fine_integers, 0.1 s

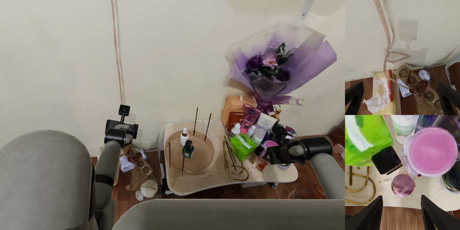R 445 -362 127, 42 5 -91, 9 -100 -2, 46. L 588 297 150, 74 16 -66, -1 -97 -25, 89. Base. Camera 64 59 777, 70 1 -72, 0 -100 0
44485,-36229,12684,-30317,-1278,-6660,4642,58761,29697,15005,-26667,1561,-11740,8936,0,0,0

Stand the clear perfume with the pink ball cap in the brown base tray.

45249,-36141,10723,-30314,-1246,-6642,4806,58761,29697,15016,-26672,1560,-11734,8936,-10,-1,-3
